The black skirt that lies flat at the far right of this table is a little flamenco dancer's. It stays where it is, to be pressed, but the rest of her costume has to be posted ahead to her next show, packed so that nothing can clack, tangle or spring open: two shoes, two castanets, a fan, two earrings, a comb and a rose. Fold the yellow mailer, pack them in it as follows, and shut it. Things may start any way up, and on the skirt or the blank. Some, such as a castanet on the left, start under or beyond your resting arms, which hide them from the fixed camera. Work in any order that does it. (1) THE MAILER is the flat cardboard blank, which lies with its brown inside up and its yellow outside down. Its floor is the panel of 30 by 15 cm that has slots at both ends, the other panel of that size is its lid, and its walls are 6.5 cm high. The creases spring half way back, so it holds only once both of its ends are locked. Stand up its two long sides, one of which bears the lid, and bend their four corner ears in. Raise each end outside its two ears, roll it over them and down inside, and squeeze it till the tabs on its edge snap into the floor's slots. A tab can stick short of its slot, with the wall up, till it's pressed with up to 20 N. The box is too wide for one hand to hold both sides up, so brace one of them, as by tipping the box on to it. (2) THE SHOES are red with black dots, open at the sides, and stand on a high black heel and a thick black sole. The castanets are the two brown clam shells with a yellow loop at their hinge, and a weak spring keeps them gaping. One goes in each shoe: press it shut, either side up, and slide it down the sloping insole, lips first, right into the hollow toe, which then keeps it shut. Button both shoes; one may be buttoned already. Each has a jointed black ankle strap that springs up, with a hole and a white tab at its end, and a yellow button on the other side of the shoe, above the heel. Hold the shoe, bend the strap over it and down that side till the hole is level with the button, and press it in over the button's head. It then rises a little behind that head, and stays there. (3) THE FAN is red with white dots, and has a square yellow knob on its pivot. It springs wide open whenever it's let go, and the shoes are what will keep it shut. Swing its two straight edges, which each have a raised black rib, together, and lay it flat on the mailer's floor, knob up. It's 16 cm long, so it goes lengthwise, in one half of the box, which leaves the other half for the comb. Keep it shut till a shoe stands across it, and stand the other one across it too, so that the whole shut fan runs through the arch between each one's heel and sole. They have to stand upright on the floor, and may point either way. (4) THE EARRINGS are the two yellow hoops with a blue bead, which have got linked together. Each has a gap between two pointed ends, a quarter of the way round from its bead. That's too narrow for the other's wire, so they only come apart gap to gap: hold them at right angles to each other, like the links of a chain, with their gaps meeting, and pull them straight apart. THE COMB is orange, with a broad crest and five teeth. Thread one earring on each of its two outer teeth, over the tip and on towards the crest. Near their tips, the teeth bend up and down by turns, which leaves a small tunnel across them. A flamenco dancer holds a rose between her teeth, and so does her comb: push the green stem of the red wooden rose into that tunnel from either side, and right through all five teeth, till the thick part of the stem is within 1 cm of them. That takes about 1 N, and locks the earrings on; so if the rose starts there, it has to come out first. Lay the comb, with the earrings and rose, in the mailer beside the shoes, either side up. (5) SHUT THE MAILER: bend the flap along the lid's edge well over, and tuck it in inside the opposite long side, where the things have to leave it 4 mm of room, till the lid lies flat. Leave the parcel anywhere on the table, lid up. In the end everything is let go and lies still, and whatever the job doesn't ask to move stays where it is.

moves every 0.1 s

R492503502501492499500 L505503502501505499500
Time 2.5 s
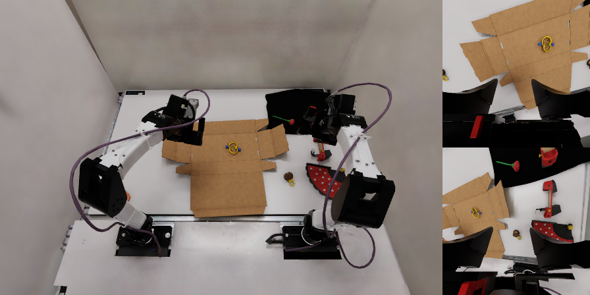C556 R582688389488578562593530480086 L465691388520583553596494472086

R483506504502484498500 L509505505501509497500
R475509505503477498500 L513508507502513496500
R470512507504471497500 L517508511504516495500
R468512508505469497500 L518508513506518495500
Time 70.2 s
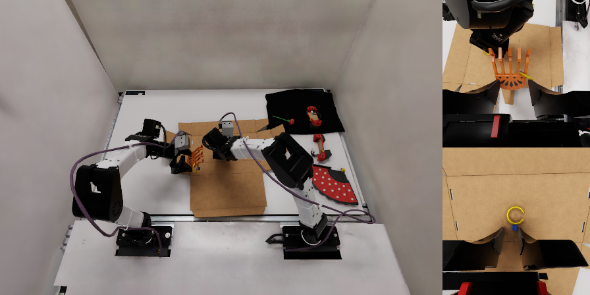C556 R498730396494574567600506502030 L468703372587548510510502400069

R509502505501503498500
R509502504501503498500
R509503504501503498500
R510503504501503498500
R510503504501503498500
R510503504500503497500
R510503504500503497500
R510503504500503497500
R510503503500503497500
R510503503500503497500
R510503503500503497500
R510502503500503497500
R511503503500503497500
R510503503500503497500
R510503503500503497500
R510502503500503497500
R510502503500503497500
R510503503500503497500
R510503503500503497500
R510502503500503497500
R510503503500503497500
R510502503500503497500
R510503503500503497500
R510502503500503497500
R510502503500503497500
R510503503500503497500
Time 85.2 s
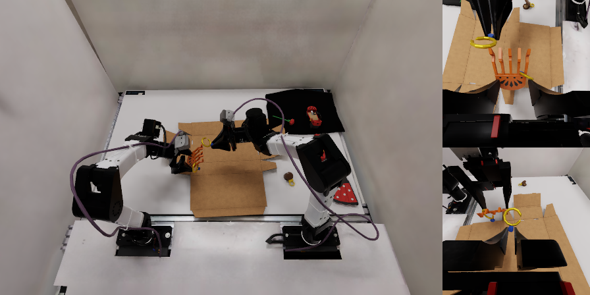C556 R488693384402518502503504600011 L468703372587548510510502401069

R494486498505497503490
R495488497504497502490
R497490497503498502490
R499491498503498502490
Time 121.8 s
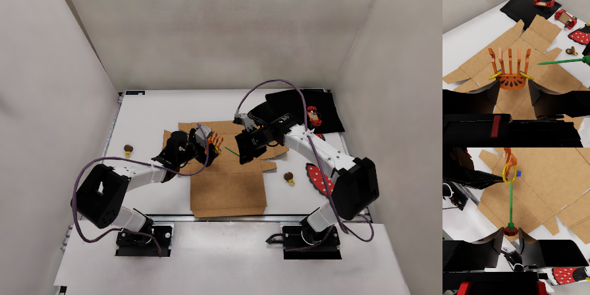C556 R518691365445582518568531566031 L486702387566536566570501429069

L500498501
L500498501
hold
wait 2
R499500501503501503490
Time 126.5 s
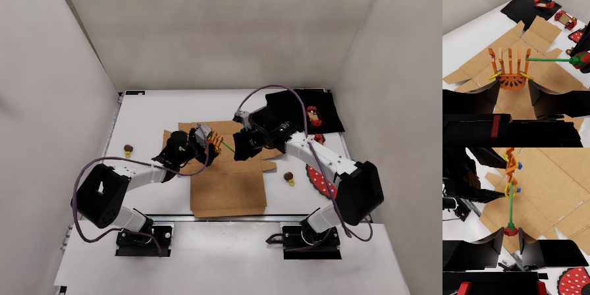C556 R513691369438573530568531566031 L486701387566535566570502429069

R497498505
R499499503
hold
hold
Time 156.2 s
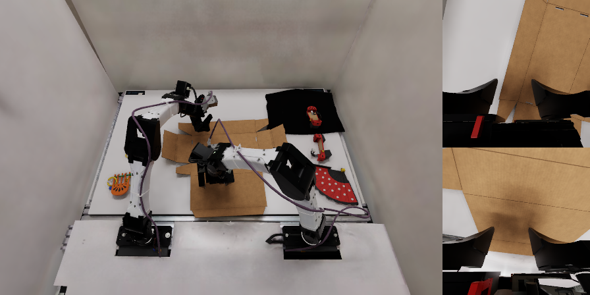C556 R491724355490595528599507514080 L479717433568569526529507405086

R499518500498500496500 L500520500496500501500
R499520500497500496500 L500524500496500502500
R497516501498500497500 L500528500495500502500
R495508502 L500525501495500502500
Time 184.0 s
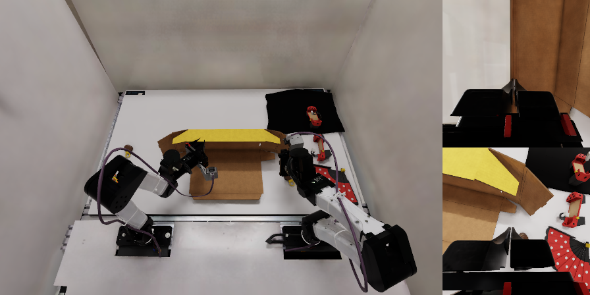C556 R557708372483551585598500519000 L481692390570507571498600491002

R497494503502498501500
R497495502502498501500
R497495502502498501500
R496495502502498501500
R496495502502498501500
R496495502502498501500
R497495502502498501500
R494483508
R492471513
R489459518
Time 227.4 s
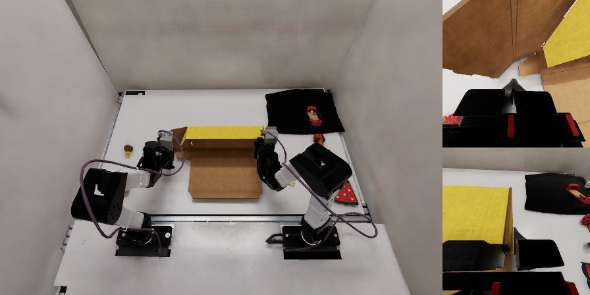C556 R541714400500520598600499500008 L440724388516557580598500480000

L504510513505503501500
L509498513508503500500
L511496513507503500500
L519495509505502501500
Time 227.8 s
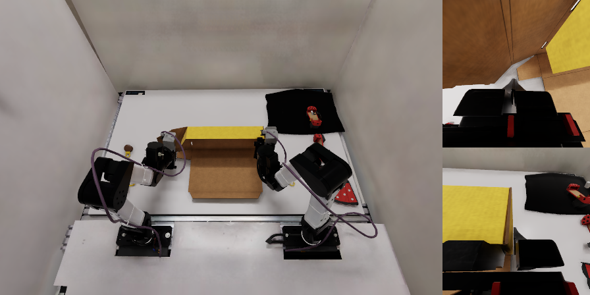C556 R541714400500520598600499500008 L443729390518557580597500478000

L526491508504501501500
L528484508505499500500
L526483507503499499500
R496501498 L527486501
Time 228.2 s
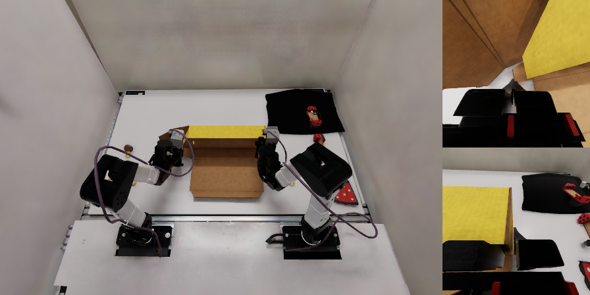C556 R543714401503519598600499497008 L451725393518553583597503477000

R495501498 L526488498
R496501498 L522488498
R497501498 L520487499500497500500
R498501499 L500483493503497499500
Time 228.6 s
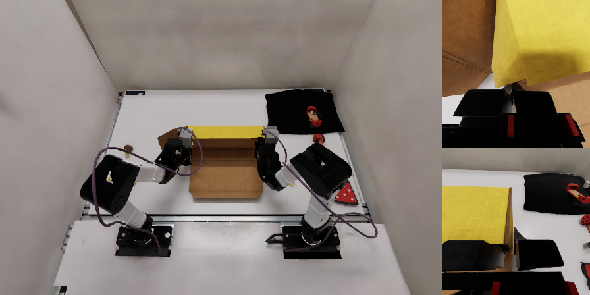C556 R542714400501519598600500499008 L460722392521554581597501474000

L481478486507497498500
L469477483508497498500
L461483479509497498500
L461489479509499500500
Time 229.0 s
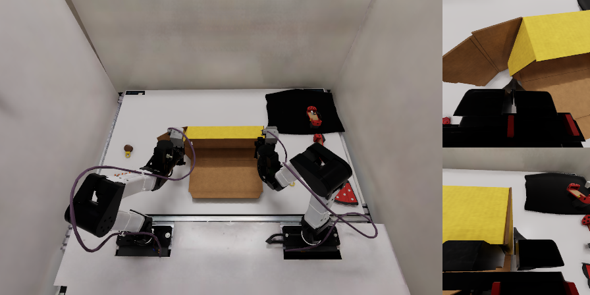C556 R541714400500520598600500500008 L452713388519545587598499479000

L467496480507501501500
L465495489510503500500
L464494498511505499500
L470498499510505499500
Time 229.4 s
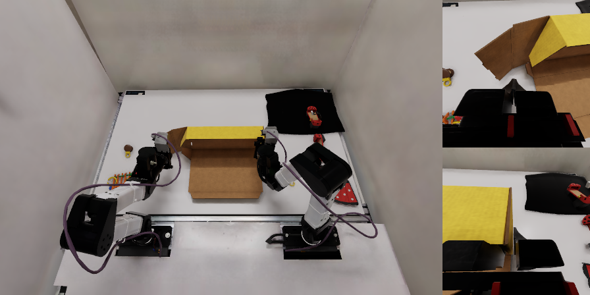C556 R541714400500520598600500500008 L439712385517538591598498482000

L476496500510507500500
L485492500511510501500
L484492501511509502500
L483495500509507502500
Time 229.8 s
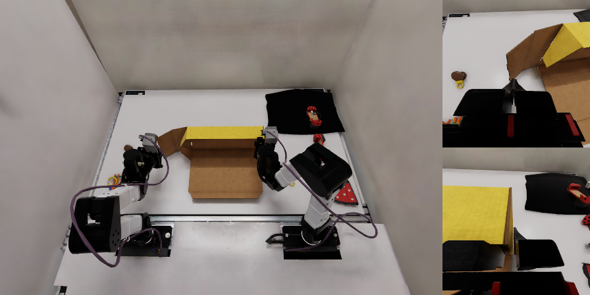C556 R541714400500520598600500500008 L431710387520531593598499480000

L493499497506507502500
L496503496504505502500
L496506494502504503500
L493510494500501503500
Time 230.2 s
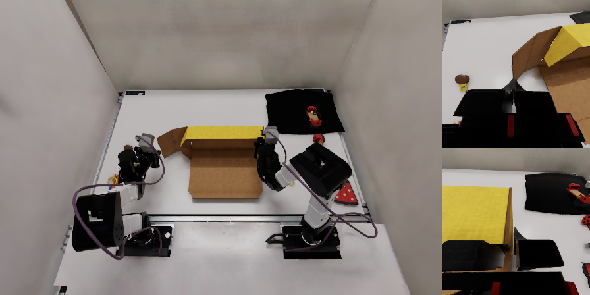C556 R541714400500520598600500500008 L429709387523527593597500477000

L491511493
L491512493499500502500
L491512493498499502500
L492511494
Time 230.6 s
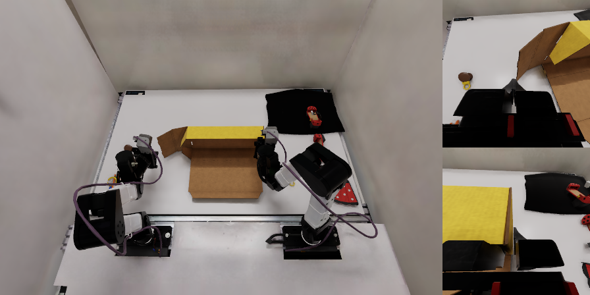C556 R541714400501519598600500499008 L426710387521529594598500478000

L495510494
L496509494
L498508494
L499507494
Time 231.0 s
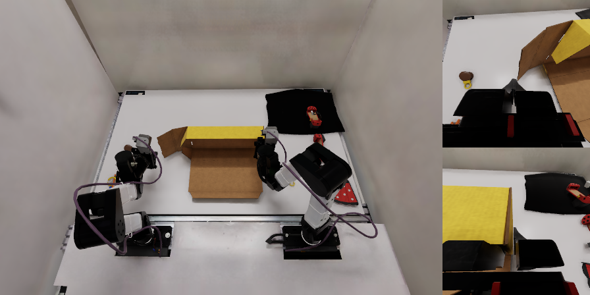C556 R541714400501519598600500499008 L426711387520529593598500479000

L499507494
L499507494
L499507494
L499506495
L499503497
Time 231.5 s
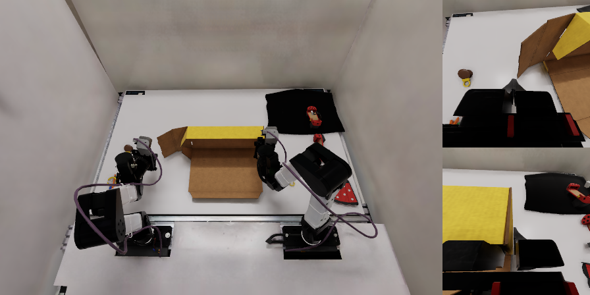C556 R541714400501519598600500499008 L425712386521530593598501478000

hold
hold
hold
hold
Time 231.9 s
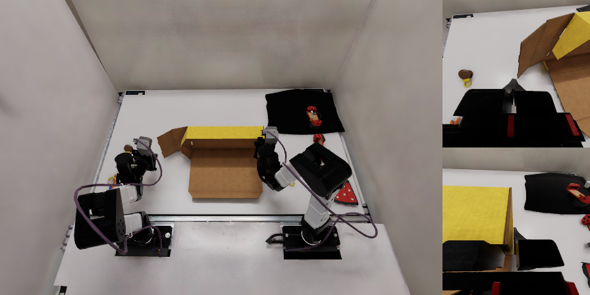C556 R541714400501519598600500499008 L425712386521530593597501478000

L500501510499501500500
L500502520498501500500
L501501530497502500500
L501491539500503500500
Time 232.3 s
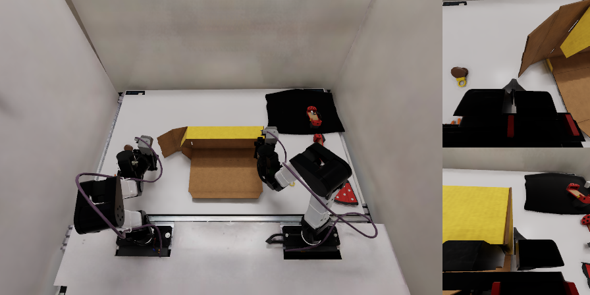C556 R541714400501519598600500499008 L425717389522536591597498477000

L508484534503504501500
L516485522503506501500
L524489512503508501500
L524490509502508500500
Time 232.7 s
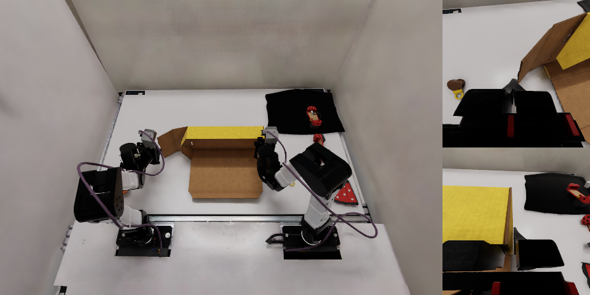C556 R541714400501519598600500499008 L429715394527535590596499472000

L523490505504502500500
L523489500506497500500
L525489495508493500500
R498501499 L523490490508489499500
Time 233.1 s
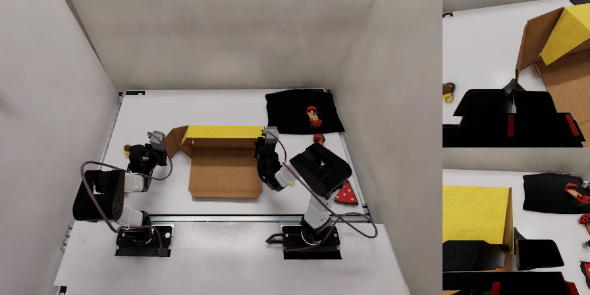C556 R542714400502519598600499498008 L437716391528534590595501470000

R497501499 L520487489507489498500
R497501499 L518484491506490498500
R497501499 L517484491505492498500
R498501499 L518487489504493498500
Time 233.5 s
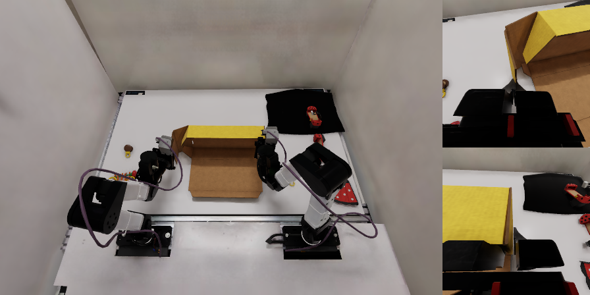C556 R542714400502519598600499498008 L445713387525529592596503473000

R498501499 L517494489502494498500
R498501499 L516498490500494498500
R498501499 L515499492499494498500
R499501499 L515498493499495498500
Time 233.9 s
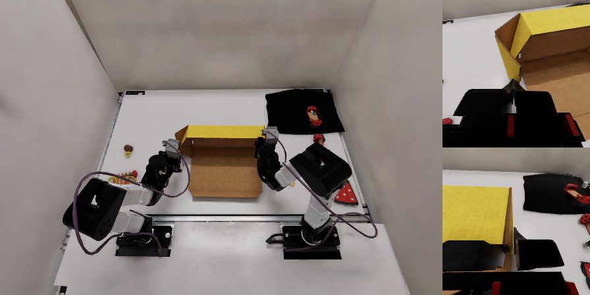C556 R542714400502519598600499498008 L452713384524528593596504474000

R499501499 L508498497499501499514
R499501499 L501499502498506500510
R499501499 L497498506498512501518
R499501499 L499498506499517502508
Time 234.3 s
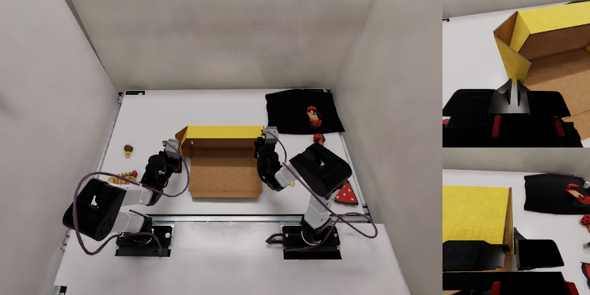C556 R541714400501519598600500499008 L451713384527530592596503471015

L504497506499521502516
L508496507500524502511
L510496508500525501517
L511495508501526501511
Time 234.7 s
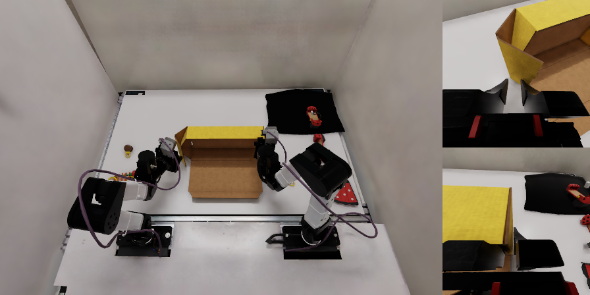C556 R541714400501519598600499499008 L449714386541531586589504455034

L511494507501527499517
L511494506502528498511
L510494506502529497517
L511494505503530496511
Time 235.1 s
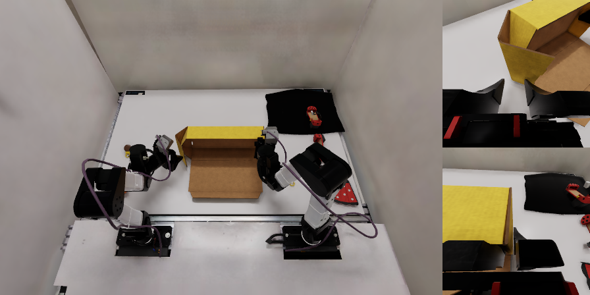C556 R541714400501519598600499499008 L448715389559530575578504438054

L511493503503523496507
L512493499502517497500
L512493497501511498500
L509494499500507498500
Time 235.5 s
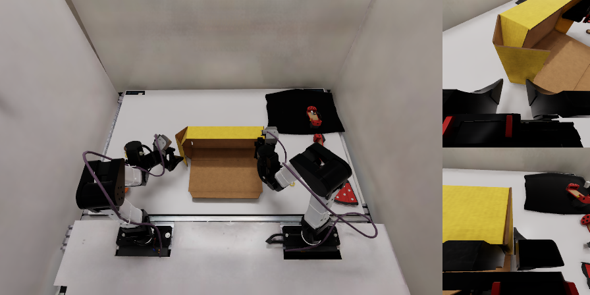C556 R541714400501519598600499499008 L449714389570527567568503427058

L506495502500504499500
L504495503499503499500
L504495503
L504495503
L503495503
L503496503
L503496503
L503496504
L503496504
L503496504
L503496504
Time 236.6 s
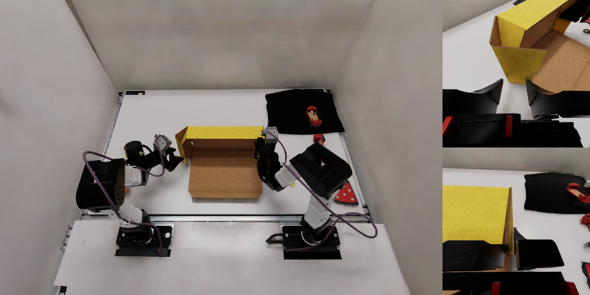C556 R541715400501520598600500499008 L450714389571526565567503426058

L502496506500509497510
L500497507502516495510
L510499504501509495508
L522500498501500496500
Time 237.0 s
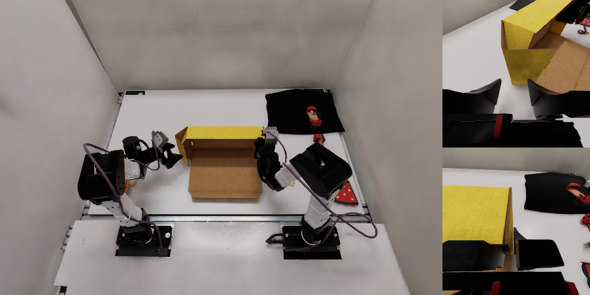C556 R541715400501520598600500499008 L449714392576524561562502421067

L529497491501492498500
L526496490501486499500
L515493495501480499492
L509489499503477498492
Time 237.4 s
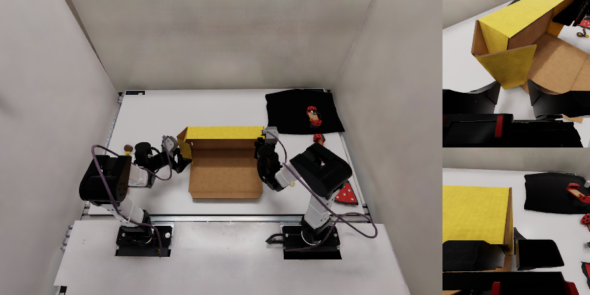C556 R541714400501520598600500499008 L458715388573525564565501424066

L511490502503475498494
L513490504503473498500
L513490506503470497500
L510489507503468496500
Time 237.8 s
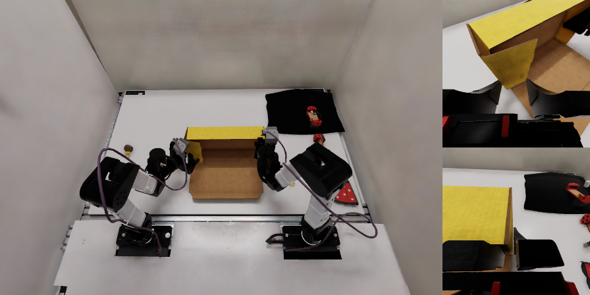C556 R541715400501520598600499499008 L466715387557526578580503440061

L501489509503468495495
L493490511503469495495
L490490513503471495492
L491490514503472495495
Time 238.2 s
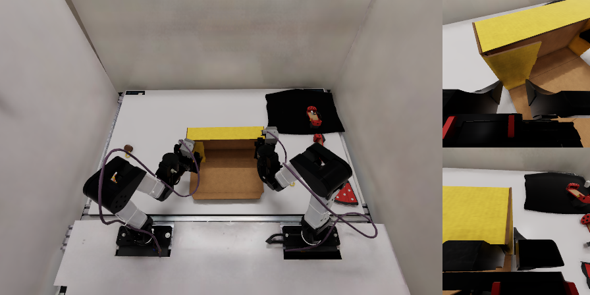C556 R541715400501520598600499499008 L467715387537526589592504461054

L492489515503471495500
L492489514503471496500
L493490513504471496500
L492491512504471497500
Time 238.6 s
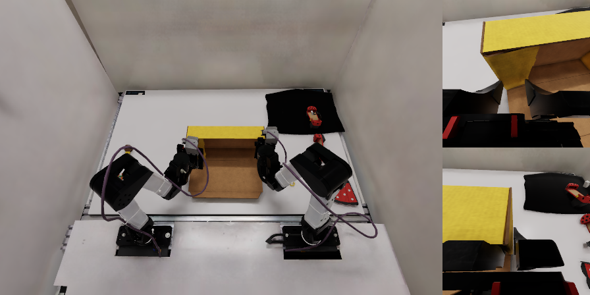C556 R542714400502519598600499499008 L467715390517525595598504481053

L491492513504477497500
L490492513504483497500
L489493514504489496495
L490494514503492497500
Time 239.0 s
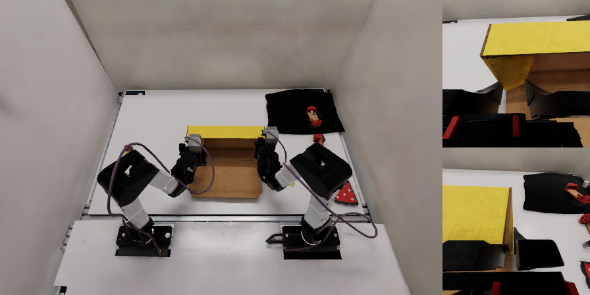C556 R542714400502519598600499498008 L467715393506524597600504492050

L490494515503493497494
L491492515503494497500
L492492514503495497494
L492492514503496497500
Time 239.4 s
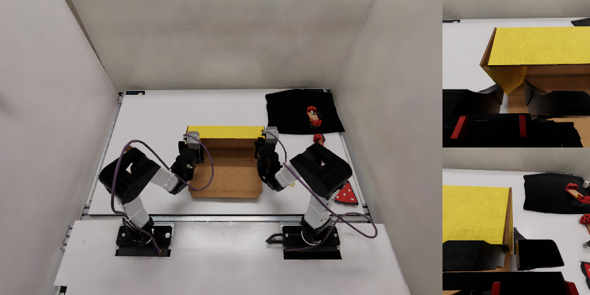C556 R542714400502519598600499499008 L466715396504524597600504495044

L492493514503496497492
L491494514503496498494
L492493511503496498500
L492493511504496498482
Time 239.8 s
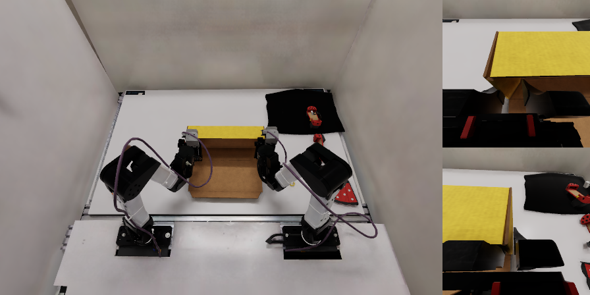C556 R541714400501519598600499499008 L465715398505525597600503494035

L491493511504496499483
L491492511504496499488
L496491508504497499500
L496491507504497499500
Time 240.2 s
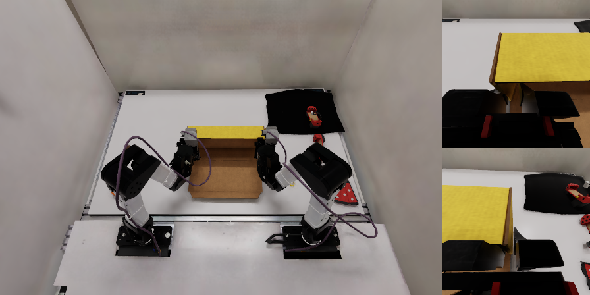C556 R541714400501519598600499499008 L463716399504525597600503495022

L496491506504496499500
L496491506504496499500
L496491506504496499500
L496491506504496498500
L496491506504496498500
L496491506504496498500
L496491506504496498500
L496491506504496499500
L496491506504496499500
L496491505503497499500
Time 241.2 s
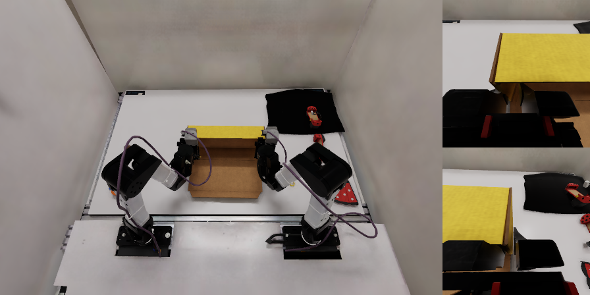C556 R542714400502519598600500498008 L464715400504524597600502495022

L496492504503497499500
L496493503503497499500
L496493503502497499500
L496493503502497499500
L496493503502497499500
L496493503503497499500
L496493503502497499500
L496493503502497499500
L496493503502497499500
L496494502502497499500
L496495502502498499500
L496495502502498499500
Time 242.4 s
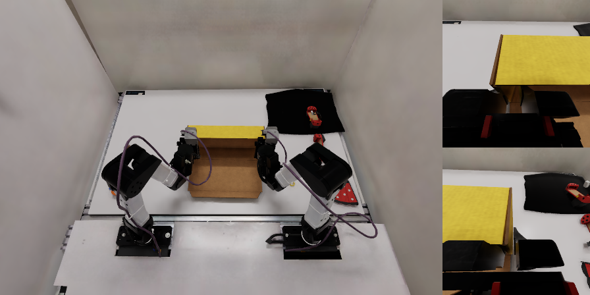C556 R541714400501519598600500499008 L463715401503523597600502496021

L496495502502498499500
L497495501
L498496501
L498496501
L498496501
L497496501
L498496501
L498496501
L498496501
L498496501
L498496501
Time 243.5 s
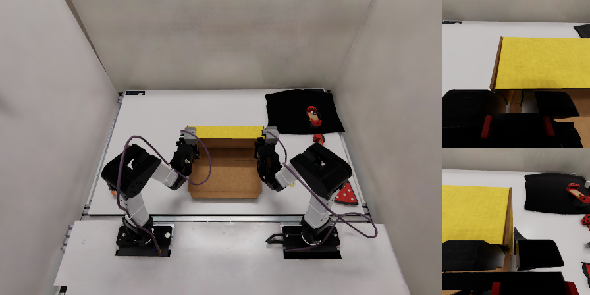C556 R541714400501519598600500499008 L463714401503523597600502496021

L497496501501498500479
L498496501501498500479
L501496500501500499487
L503497500501501499493
